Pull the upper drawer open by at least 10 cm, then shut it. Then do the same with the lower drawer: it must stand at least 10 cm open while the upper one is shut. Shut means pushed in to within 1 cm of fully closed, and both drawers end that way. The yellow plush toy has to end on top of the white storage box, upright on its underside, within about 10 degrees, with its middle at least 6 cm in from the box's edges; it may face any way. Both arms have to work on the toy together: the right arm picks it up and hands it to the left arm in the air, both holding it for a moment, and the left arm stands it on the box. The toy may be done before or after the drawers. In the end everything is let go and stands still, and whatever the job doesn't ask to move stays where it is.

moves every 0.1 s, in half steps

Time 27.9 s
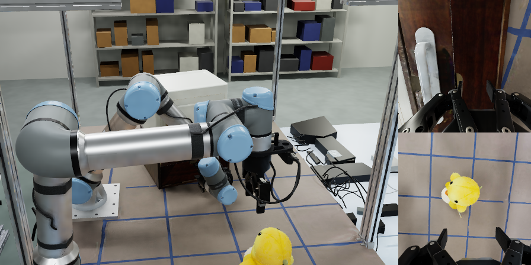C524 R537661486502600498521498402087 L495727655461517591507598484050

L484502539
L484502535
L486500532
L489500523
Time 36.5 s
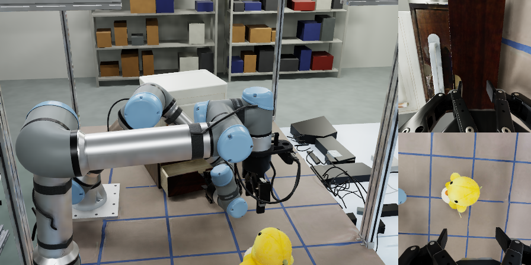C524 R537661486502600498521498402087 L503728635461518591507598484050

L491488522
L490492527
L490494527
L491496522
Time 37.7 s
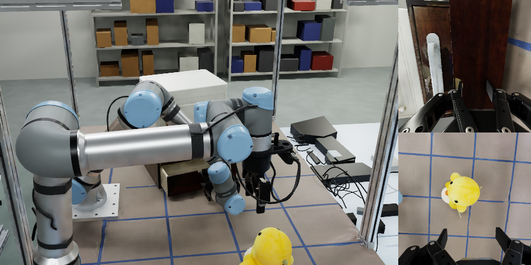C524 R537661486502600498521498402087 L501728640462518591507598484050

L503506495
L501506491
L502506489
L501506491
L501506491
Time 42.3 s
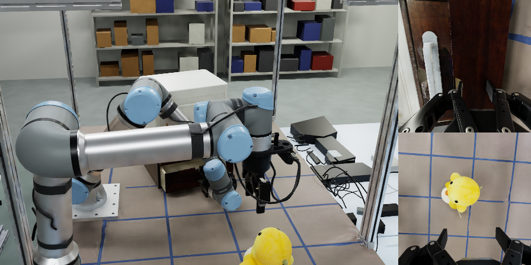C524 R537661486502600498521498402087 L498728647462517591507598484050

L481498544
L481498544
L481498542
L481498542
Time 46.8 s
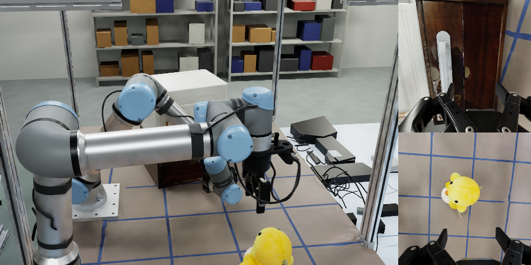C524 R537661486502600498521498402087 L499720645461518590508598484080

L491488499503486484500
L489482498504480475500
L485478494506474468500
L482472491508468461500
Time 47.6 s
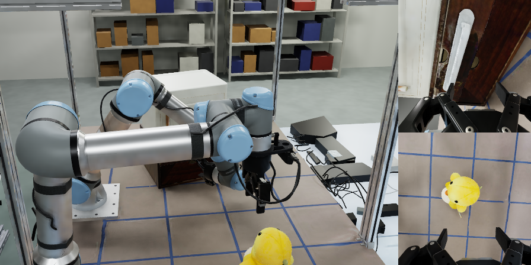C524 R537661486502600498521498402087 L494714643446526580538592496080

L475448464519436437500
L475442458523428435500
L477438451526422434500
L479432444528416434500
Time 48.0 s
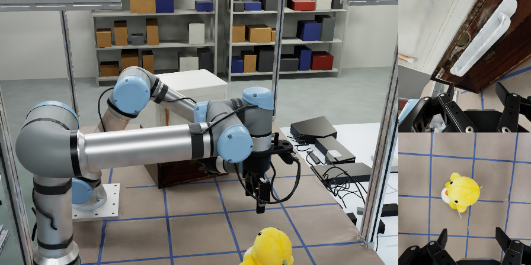C524 R537661486502600498521498402087 L491708638433536565560578518080

L483426438533412434500
L487422430533406436500
L493416422536402437500
L499410416537396441500
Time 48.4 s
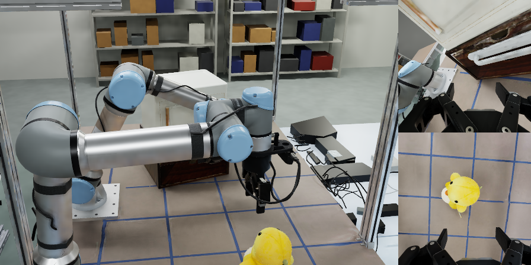C524 R537661486502600498521498402087 L489699630424548544565556551080

L505402410538392445500
L510396406538388451500
L517388401536384456500
L523382399535382461500
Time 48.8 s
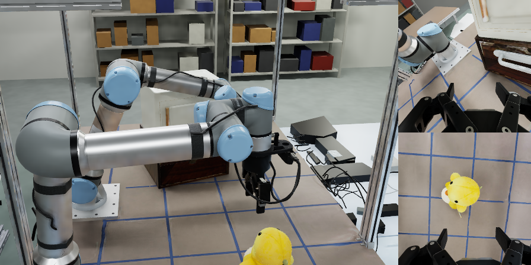C524 R537661486502600498521498402087 L490687619422561516543533584080

L529374397533380466500
L535366397531378473500
L540360398526378478500
L542354399522378484500
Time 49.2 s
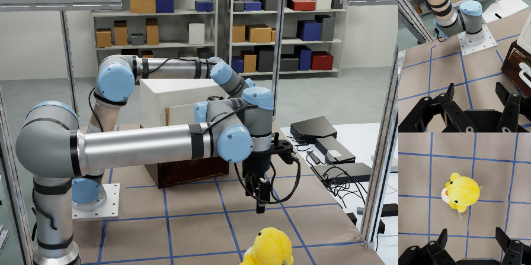C524 R537661486502600498521498402087 L494672607430570487499517599080

L545348402518378490500
L548342406513380494500
L548336410508384499500
L549334414505388503500
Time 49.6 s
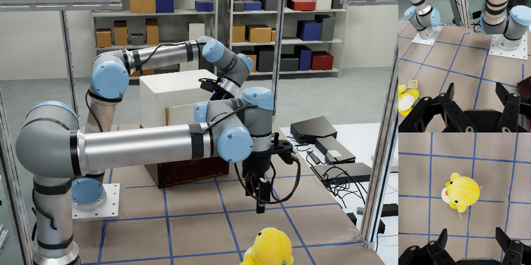C524 R537661486502600498521498402087 L500654595446575461452512587080

L547332419500392506500
L544332424497396509500
L542332429491402511500
L538336437488408515500
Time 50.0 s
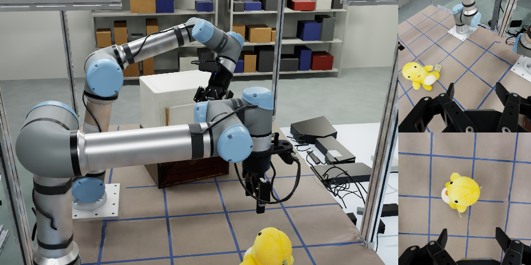C524 R537661486502600498521498402087 L505634586466573441420510559080

L533340442486414515500
L529346448484422516500
L525354454482428516500
L522362459482436515500
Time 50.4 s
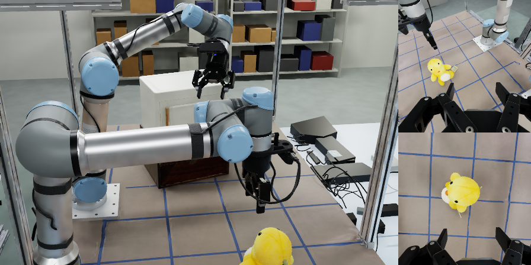C524 R537661486502600498521498402087 L509616580484567428404507528080

L518374465482444515500
L515386470481450513500
L510400473483458512500
L508416478484466510500
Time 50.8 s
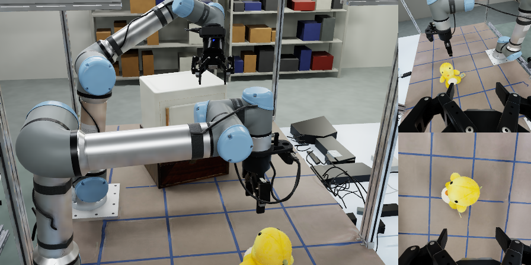C524 R537661486502600498521498402087 L511602576497561421400503507080

L505434484488474508500
L504452488491480505500
L502470493493488504500
L501482496496492501500
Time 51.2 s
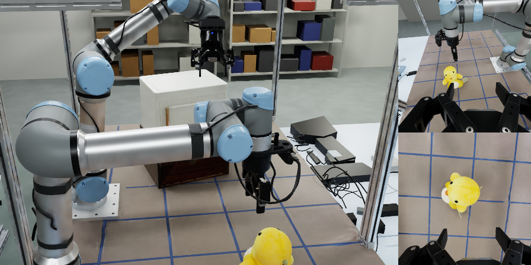C524 R537661486502600498521498402087 L511596574502558418400500498080

L501490497
L500494500
hold
hold
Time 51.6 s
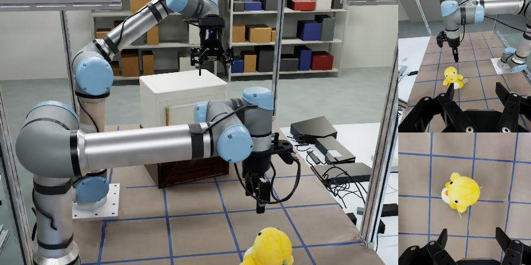C524 R537661486502600498521498402087 L511595574503557418400500496080

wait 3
R502502499
R505510503501500496500
R509522503502500493500
R515536506504500486500
R520548508506500481500
R520560510506500475500
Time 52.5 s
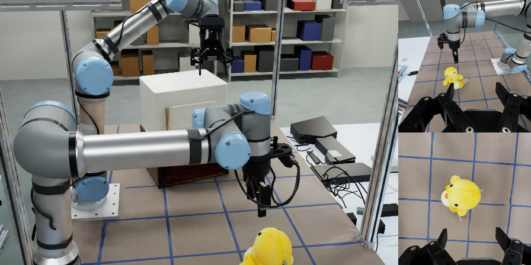C524 R539665487507600499521498402087 L511595574504557418400500496080

R521570512509498470500
R518578511509498465500
R515584512511498463500
R506586511512498460500
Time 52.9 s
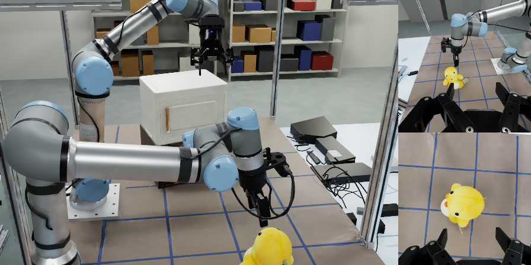C524 R541674488520598503521499402087 L511595574503557418400500496080

R497586509511498458500
R485582507511498456500
R474578505511498456500
R463570504511498456500
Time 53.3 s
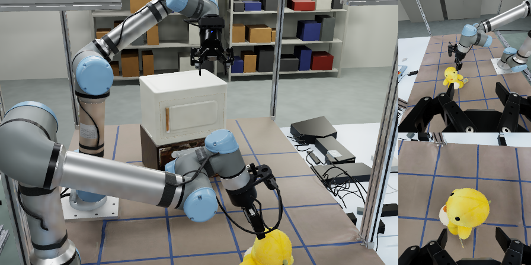C524 R541685489537593508522499402087 L511595574503557418400500496080

R454564501511498456500
R445554500511498458500
R440546497510498461500
R435538496509498463500
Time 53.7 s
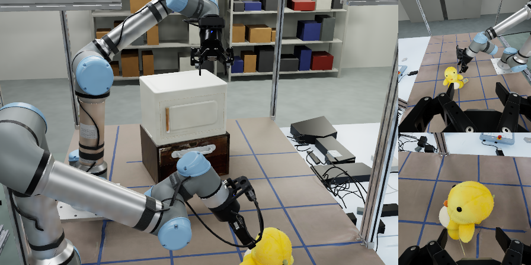C524 R535692489552584512522500403087 L511595574503557418400500496080

R437530496508498468500
R442524496508498472500
R450518496505498477500
R463512498505498484500
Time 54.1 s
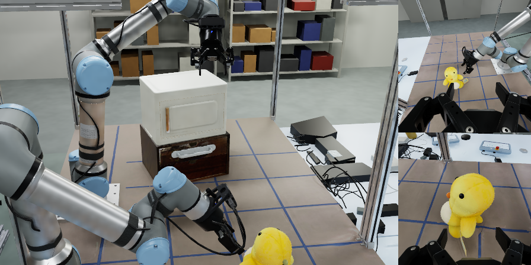C524 R528695489562577515523500403087 L511595574503557418400500496080

R476506498502498489500
R485502499502500493500
R491500499
R496500499
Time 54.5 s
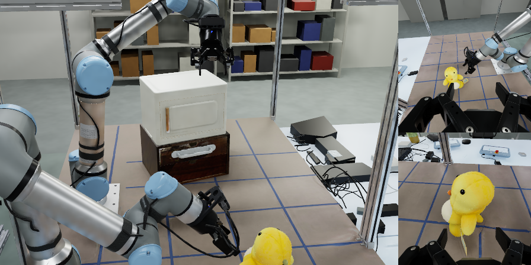C524 R526696489565575516523500403087 L511595574503557418400500496080

hold
hold
hold
hold
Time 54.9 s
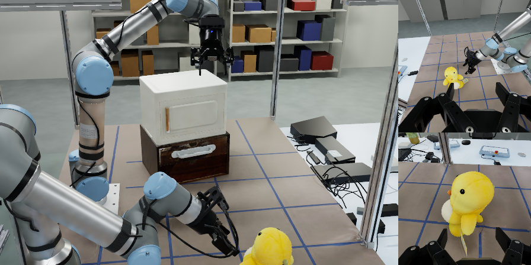C524 R525696489565574516523500403087 L511595574503557418400500496080

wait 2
R504510501
R507520502
R509530501
R509538503
R509542503500500500494
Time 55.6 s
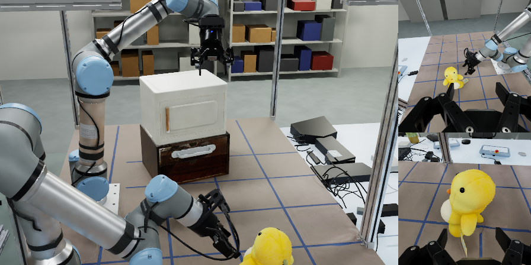C524 R526698489565574516523500403087 L511595574503557418400500496080

R509544503500500500494
R509544503500500500492
R511544502
R514544504501500502493
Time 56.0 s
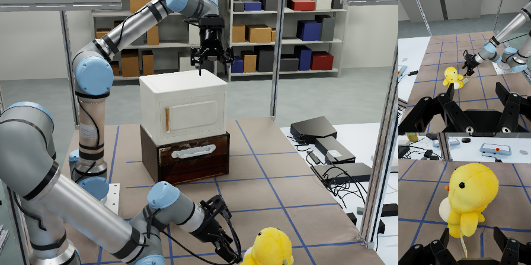C524 R527704489565574516523500403081 L511595574503557418400500496080

R516544503
R518542504
R521540506
R523538505
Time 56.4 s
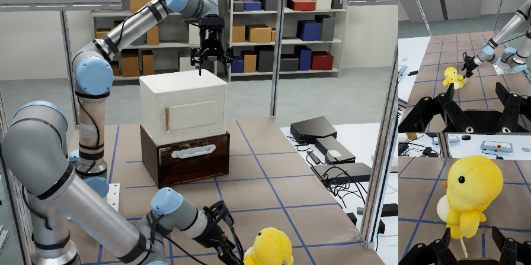C524 R529709490565575516523500403077 L511595574503557418400500496080

R527536506
R530534507
R530534507
R530534507499500498495
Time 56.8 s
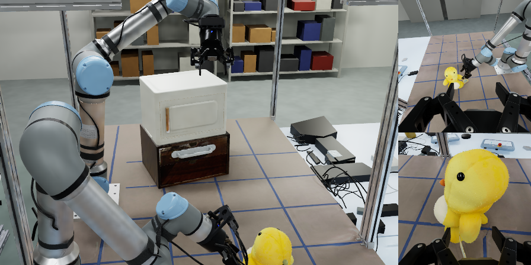C524 R533713490565575516523500403077 L511595574503557418400500496080

R530532507499500498495
R530532507500500500487
R530532507500500500487
R523524505500500500490
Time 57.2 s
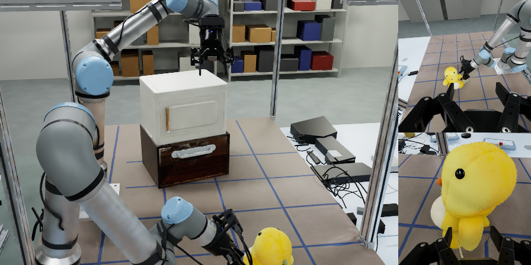C524 R536717491565574516523500403069 L511595574503557418400500496080

R518520504500500500460
R516516505500500500460
R511512502500500500460
R507508502500500500460
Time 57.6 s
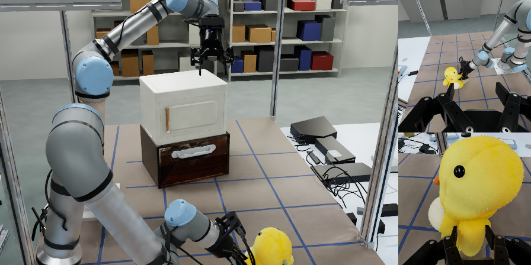C524 R538719492565574516523500403049 L511595574503557418400500496080

R504506501500500500460
R503504501500500500460
R503504501500500500460
R500504500498500501460
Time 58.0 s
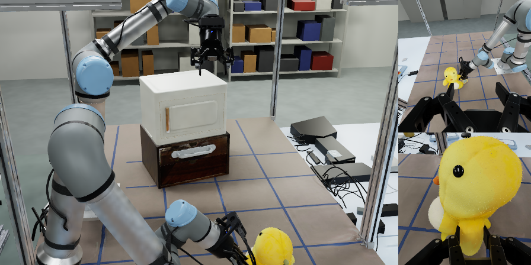C524 R538719492565574516523500403042 L511595574503557418400500496080

R500492500
R500482500
R500472500
R500464500
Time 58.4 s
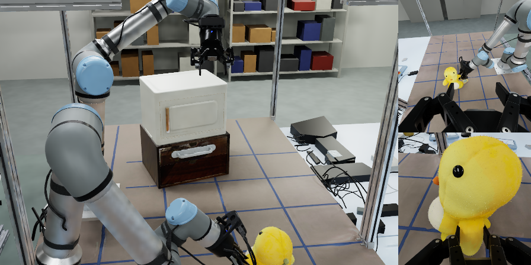C524 R538718492565575515523500403042 L511595574503557418400500496080

R500458500
R500456500
R500456500
R500456500
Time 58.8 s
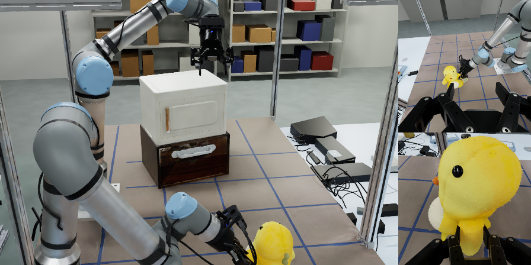C524 R538713492565575515523500403042 L511595574503557418400500496080

R502466499
R502476499
R502484499
R502490499
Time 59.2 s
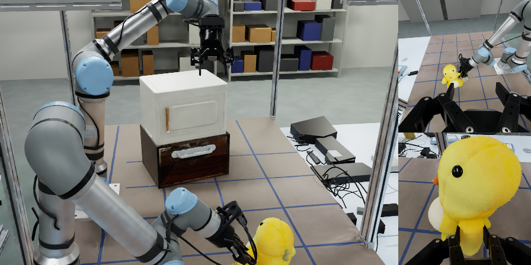C524 R538710492565575515523500403042 L511595574503557418400500496080

R500494500
R500496500
hold
hold
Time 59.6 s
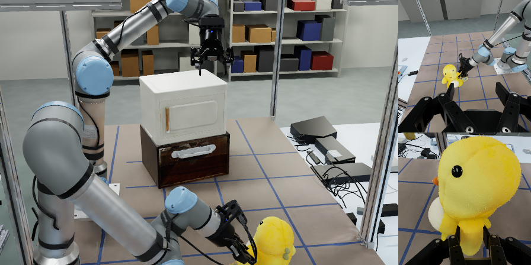C524 R538709492565575515523500403042 L511595574503557418400500496080

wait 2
R503500501500498500490
R507494508501494502490
R514486516499490503490
R522476528497482505490
R530462538496476506490
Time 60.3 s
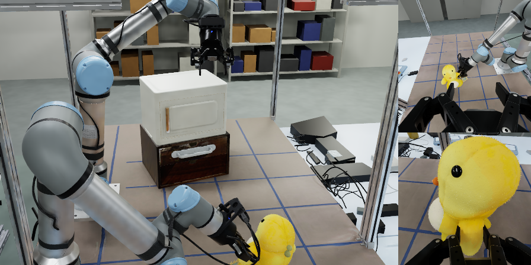C524 R540708494563575517527499404041 L511595574503557418400500496080

R536446549496468508490
R539430559494462508490
R538412568494456508490
R536394575494452508490
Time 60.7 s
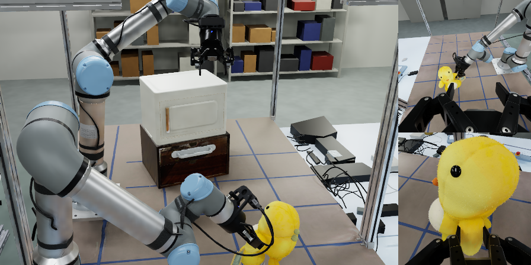C524 R544700500558578525541498409041 L511595574503557418400500496080

R529376579494448508490
R519358582496444508490
R507342584498440507490
R495324584500438506490
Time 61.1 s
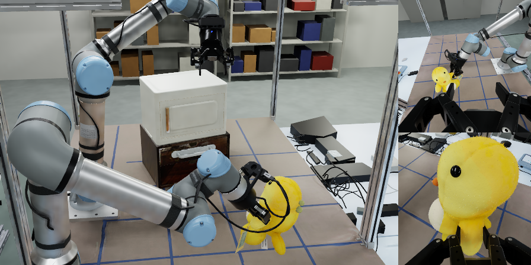C524 R547684510548580535561499421041 L511595574503557418400500496080

R479310583502436506490
R464296580505436503490
R447288575507436502490
R431282570509438501490
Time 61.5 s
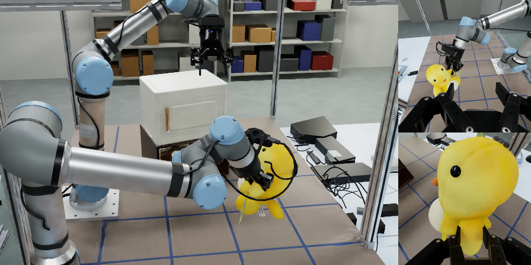C524 R544661519536580548580501439040 L511595574503557418400500496080

R416280564512440498490
R405282557512444498490
R397288552513448496490
R393296545515452495490
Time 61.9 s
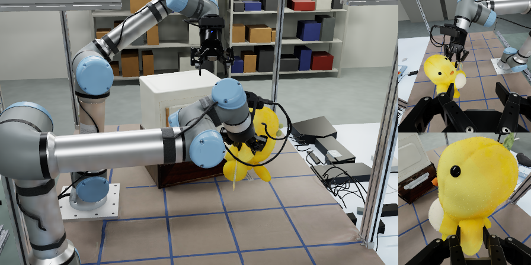C524 R534635527524577559592502460040 L511595574503557418400500496080

R390310537515456495490
R391328533515460495490
R399348526513466496490
R410372520511472496490
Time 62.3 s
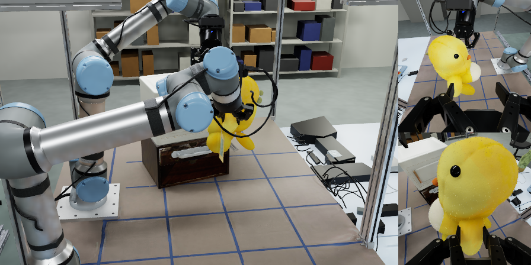C524 R521613531514573567597502476040 L511595574503557418400500496080

R425398515509478497490
R444426510508484497490
R463452508506490498490
R479472505504494499490
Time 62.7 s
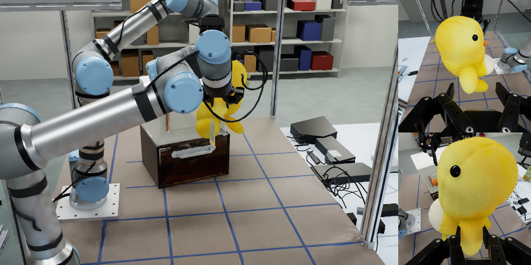C524 R514603532510571570599502484040 L511595574503557418400500496080

R489486504
R494494502
R496498501
hold
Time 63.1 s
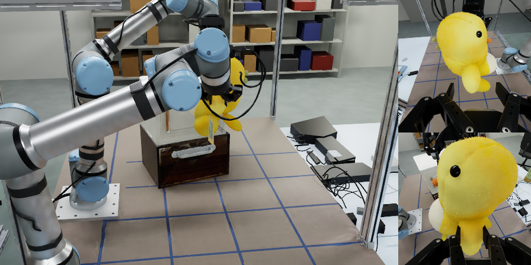C524 R513602532510570571599502485040 L511595574503557418400500496080

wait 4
L501506491
L501514483
L501514483
L501516478500498500500
L501518477
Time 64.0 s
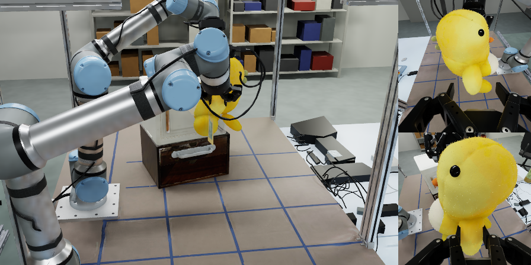C524 R513602532510570571599502485040 L512596572504557418400500496080

L499516479
L499516477499496498495
L499516477499496498495
L499516479499496498495
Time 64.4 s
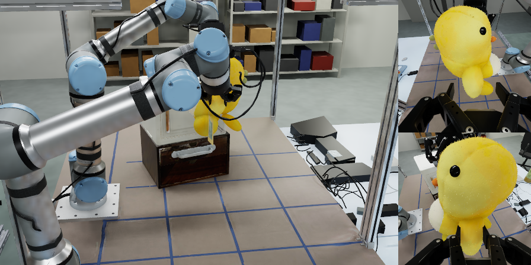C524 R513602532510570571599502485040 L512599570505557418400501495079

L500512481
L501512483
L501510483
L501510483
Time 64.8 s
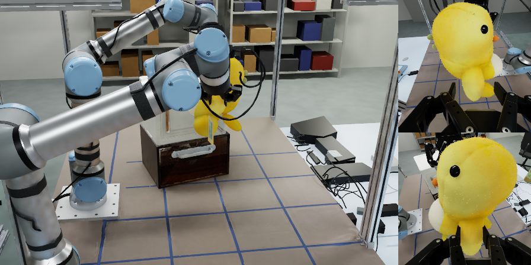C524 R513602532510570571599502485040 L512600568506557418400501494075

L501510485
L499510485
L501508489
L499506490499500498491
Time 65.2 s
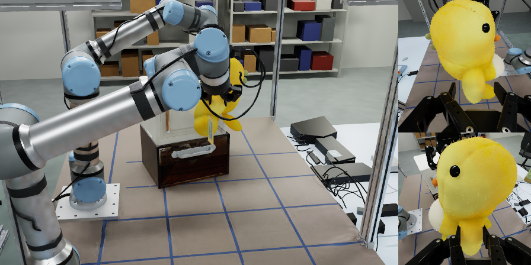C524 R513602532510570571599502485040 L512601566506557418400501494075

L499506490499500498491
L499504490500500500491
L499504490
L501504491
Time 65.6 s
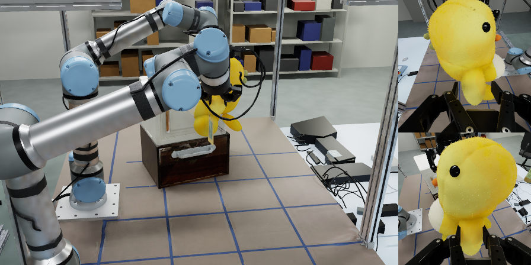C524 R513602532510570571599502485040 L512602565506557418400501494066

L499504492
L499504492
L499504492
L499504492
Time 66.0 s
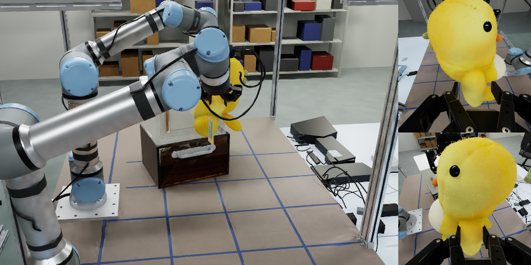C524 R513602532510570571599502485040 L512603564506557418400501494066

L500504494
L500504494499500498460
L500504494499500498460
L499504492499500498460
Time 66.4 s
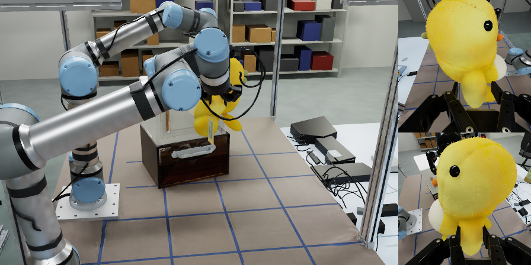C524 R513602532510570571599502485040 L512603564506557418400501494061

L499504492
L499504492500500500460
L500502494500500500460
L498500494498502501460
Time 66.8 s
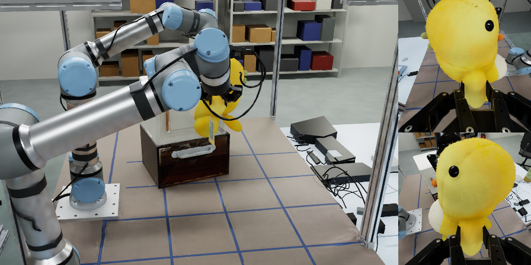C524 R513602532510570570599502485040 L512604563507557418400502493041

L498500494498502501460
L498500494498502501460
L498498494
L498498494
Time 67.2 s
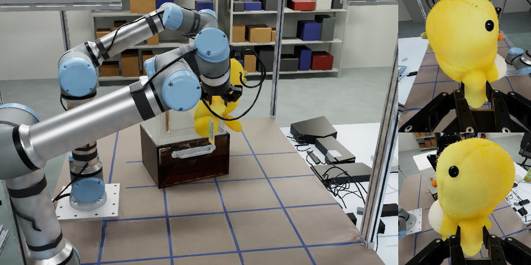C524 R513602532510570570599502485040 L512604563506557418400501494041

L498498494
L498498494
L499498496
L499498496
L499498496
L499498496
L501498496
L501498496
L501498496
L501498496
L501498496
R498496501500500500534 L499498496
R499494498500500500534 L499498496
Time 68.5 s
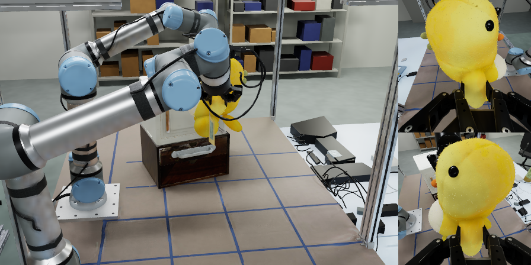C524 R513602532510570570599502485040 L512604563506557418400501494041

R499494498500500500534 L499498496
R499496498500500500534 L499498496
R497488492500500500533
R496484482500500500518
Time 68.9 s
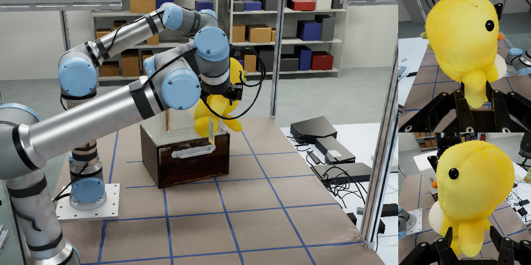C524 R513601532510570570599502485072 L512604563506557418400501494041

R496476476
R494470470
R495468468
R495466466
